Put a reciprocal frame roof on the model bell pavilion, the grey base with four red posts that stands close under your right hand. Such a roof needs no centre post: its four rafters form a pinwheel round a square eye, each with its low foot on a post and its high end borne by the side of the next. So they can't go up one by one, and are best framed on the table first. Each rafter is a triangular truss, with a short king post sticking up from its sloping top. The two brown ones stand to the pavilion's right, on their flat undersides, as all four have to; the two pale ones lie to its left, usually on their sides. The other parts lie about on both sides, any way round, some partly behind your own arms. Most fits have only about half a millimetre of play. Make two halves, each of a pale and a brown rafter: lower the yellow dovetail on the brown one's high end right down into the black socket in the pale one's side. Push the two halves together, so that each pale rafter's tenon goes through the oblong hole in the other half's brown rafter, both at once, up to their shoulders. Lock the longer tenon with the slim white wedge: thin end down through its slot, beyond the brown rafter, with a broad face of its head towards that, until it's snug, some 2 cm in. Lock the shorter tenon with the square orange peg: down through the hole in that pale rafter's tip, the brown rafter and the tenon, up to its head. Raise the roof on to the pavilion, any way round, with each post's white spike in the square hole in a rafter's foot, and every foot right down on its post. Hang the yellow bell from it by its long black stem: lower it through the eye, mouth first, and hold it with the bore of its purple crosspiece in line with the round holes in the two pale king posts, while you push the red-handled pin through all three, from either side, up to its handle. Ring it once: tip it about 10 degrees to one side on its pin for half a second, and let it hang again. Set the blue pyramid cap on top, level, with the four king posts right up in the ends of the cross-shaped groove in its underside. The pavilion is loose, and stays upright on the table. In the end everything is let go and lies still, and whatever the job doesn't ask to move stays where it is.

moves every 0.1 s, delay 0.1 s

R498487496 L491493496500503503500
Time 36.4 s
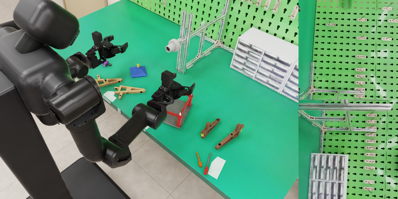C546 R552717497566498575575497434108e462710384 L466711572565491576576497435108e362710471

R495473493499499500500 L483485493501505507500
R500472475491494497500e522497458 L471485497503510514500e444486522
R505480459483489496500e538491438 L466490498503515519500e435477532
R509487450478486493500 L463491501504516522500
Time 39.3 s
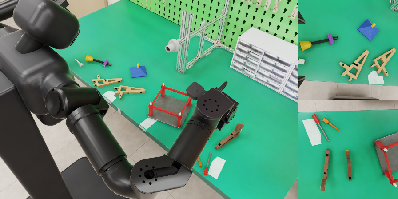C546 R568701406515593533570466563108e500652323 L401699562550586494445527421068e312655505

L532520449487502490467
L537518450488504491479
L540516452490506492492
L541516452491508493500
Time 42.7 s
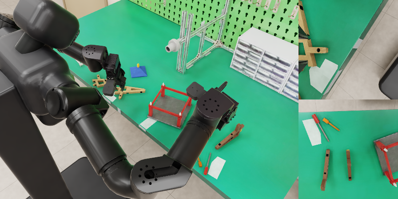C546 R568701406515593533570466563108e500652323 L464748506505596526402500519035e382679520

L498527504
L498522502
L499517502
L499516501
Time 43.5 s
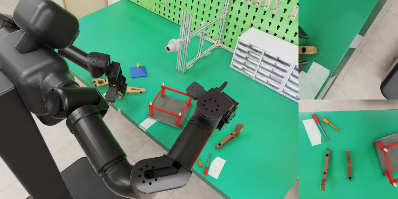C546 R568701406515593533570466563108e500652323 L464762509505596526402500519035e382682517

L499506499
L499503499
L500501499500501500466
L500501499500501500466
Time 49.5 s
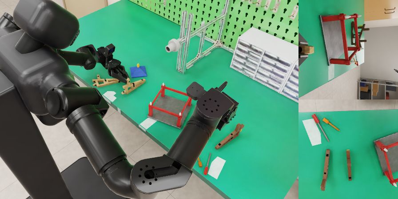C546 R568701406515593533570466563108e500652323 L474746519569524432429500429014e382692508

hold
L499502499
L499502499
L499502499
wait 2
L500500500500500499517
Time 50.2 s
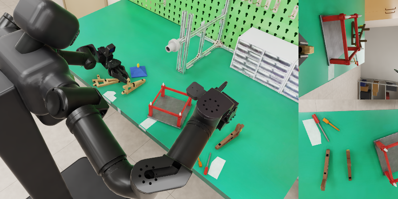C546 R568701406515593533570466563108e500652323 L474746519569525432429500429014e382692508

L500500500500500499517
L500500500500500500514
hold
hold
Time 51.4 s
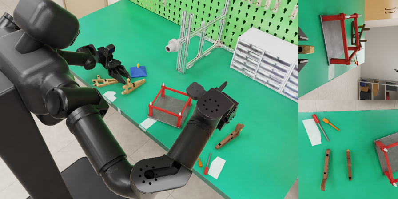C546 R569700407517591537572463559101e499653323 L474745519569524432429500429030e380691509

R525501501516520499460 L483484516502501501500
R526501502517521499460 L477484518504503502500
R526502502517520499466 L468494522512507505500
R525503502517520500478 L462504524518511509500
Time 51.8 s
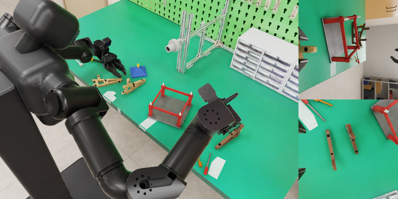C546 R581701407533580550584451524042e496661323 L464741527564533431426503433030e373688514

R526505501517521501492 L459505527520512511500
R525507502517521501500 L460504528520511511500
R524510503517522502500 L458505528520511512500
R523512504517522503500 L457505527520512512500
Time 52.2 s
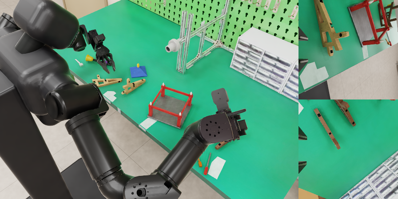C546 R590704407547569555586450489035e494670327 L449744537547559434416507446030e367681519

R522514507516521504500 L458504528518511513500
R521516510516521505500 L458504528517510513500
R519519516515521507500 L466503523514508511500
R517522521515521509500 L472503518511507510500
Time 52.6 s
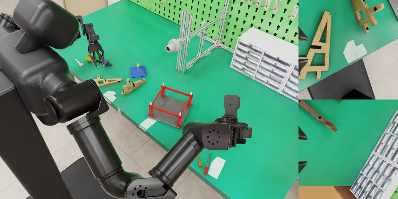C546 R600713408562560550577464448035e493684340 L429747550522583449407502462030e361674524

R513524531514520511500 L486501509506504505500
R510527539514519513500 L497499502
R505524550512515514500
R501521556509513515500
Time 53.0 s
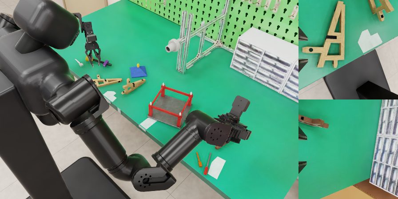C546 R604726421564564542563488423035e496692361 L425747553517587453406500465030e359672525

R498512552506508512500
R496506544504504510500
R499501523502502505500
R501497510
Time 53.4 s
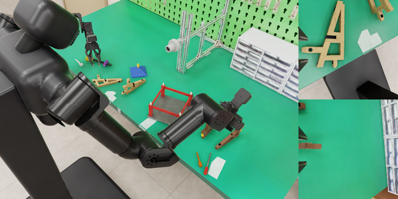C546 R603730437558571541557501418035e500692378 L425747552517587453406500466030e359672525

R501498501
R501499500
hold
R504511503 L501513497
R508522505 L503525493
R507528507 L502526490
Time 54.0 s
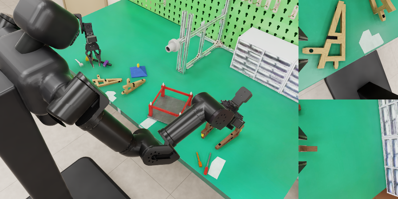C546 R605732437559570541557501418035e500691380 L426750552518587454406501466030e360672524

R508526508 L501522491
R507522507 L500517494
R505518506 L500516494
R504512505 L500514495
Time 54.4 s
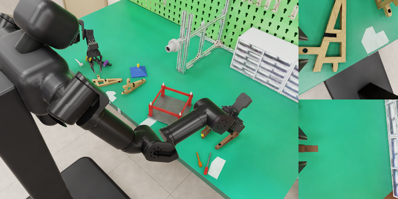C546 R608743440558570540557501418035e502690383 L427758550517587454406501466030e364676523

R503510505 L501512495
R502505503 L501510495
R500501502 L500510496
R500499501500500500465 L499507497
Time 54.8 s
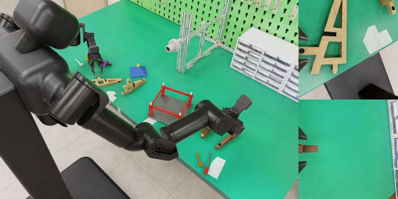C546 R609745441558571541557501418035e503689385 L427762548517587453406500466030e366677522

R500500501500500500465 L499503498
R500500501500500500478 L500502498
R500500501500500500487 L500502498
R500500501500500500487 L499501499
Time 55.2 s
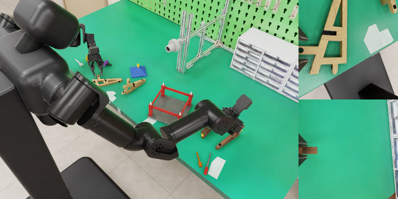C546 R609745441558571541557501418014e503689385 L427763548517587453406500466030e366677522

R500500500500500500487 L499501499
R500496500 L500501499500500500470
R500492500 L500501499500500500470
R500486500 L500496500500500500482
R501483499 L500492500500500500487
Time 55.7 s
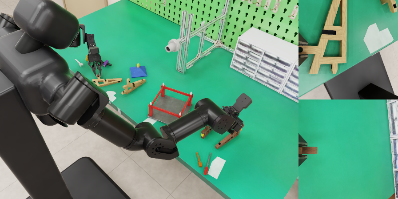C546 R609743442558571540557501418014e503689385 L427763547517587453406500466014e365677522

R502479499 L499487501500500500487
R502477498 L499484501500500500487
R503483499 L500486501
R503492499 L500489501
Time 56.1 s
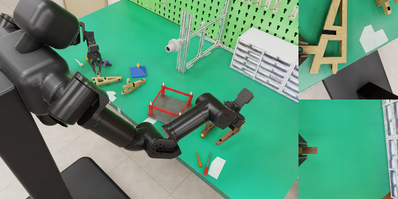C546 R609737441558571541557501418014e503688384 L427758548517587453406500466014e362676523

R501499499 L500491500
R501499499 L500492501
R501499499 L500492501
R501499499 L499492501
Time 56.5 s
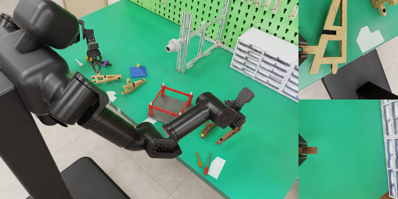C546 R609736441558571541557501418014e504688384 L427755547517587453406500466014e360675523

L499494501
L499498501
hold
hold
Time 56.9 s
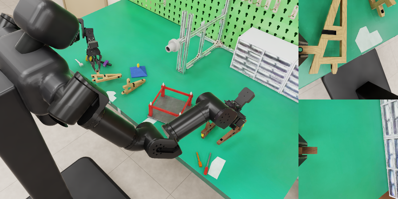C546 R609736441558571541557501418014e504688384 L427753547517587453406500466014e357673524

L502484502502500500490
L503470503505500500490
L510458508514502498490
L515455511522503497490
L520460512525506494490
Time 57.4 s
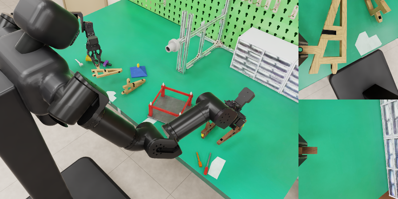C546 R609736441558571541557501418014e504688384 L429742550517592466406504466014e351668525

L522469512526508492490
L523478511526509492490
L524482510525510491490
L526486507523512490490
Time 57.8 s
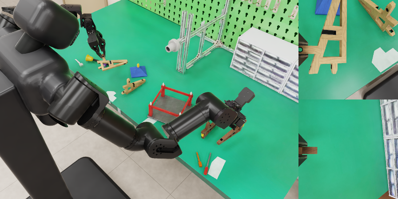C546 R609736441558571541557501418014e504688384 L440730557528596505405528486014e344662526

L525490505522513491490
L526493501521515490490
L527494498520516490490
L526495494519517490490
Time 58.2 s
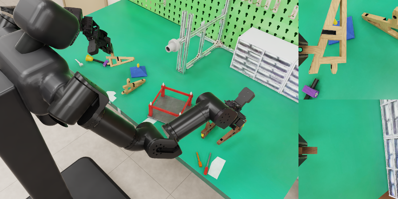C546 R609736441558571541557501418014e504688384 L452725559546585527411542518014e343662525

L527496491518518490490
L526498487516519491490
L526498485515520491490
L526497480514522490490
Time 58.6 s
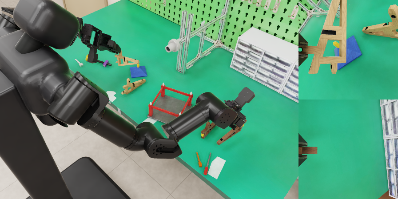C546 R609736441558571541557501418014e504688384 L464722556567567532429546553014e343663525

L524497478514522491490
L522496476513522492490
L522495473512523492490
L519493473512523493490e505507499
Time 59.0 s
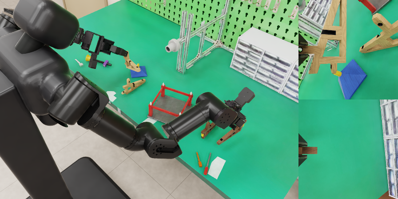C546 R609736441558571541557501418014e504688384 L474720545584551517458540582014e344665524

L518492471512524494490
L515494469511524494490
L513496468510524495490
L510499466510525496490
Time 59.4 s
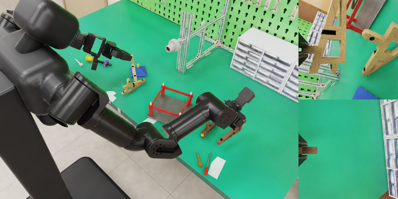C546 R609736441558571541557501418014e504688384 L480718531590543493495527596014e347667524

L509500466510525496490
L505505466510526497490
L503507466510526498490
L500513467509525499490
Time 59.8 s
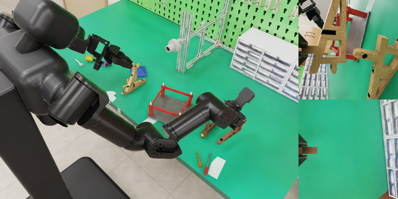C546 R609736441558571541557501418014e504688384 L481720516583542464534512593014e353669525

L498517467509526500490
L495529471509524501490
L494536475508522501490
L495537484505514502490
